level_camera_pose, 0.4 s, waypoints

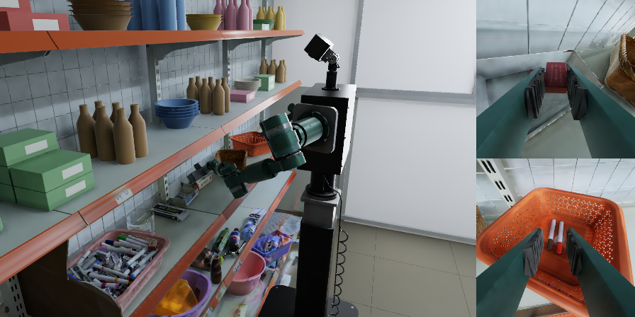R 161 646 2245, -72 58 39, 48 1 88, 28. L -211 723 1711, -33 53 78, 79 -30 54, 24. Camera 779, 0 34 94, 100 0 0
R540661811428558539548501588028 L447681678467553578579470554024

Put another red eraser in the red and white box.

L447682678467553578579470554000
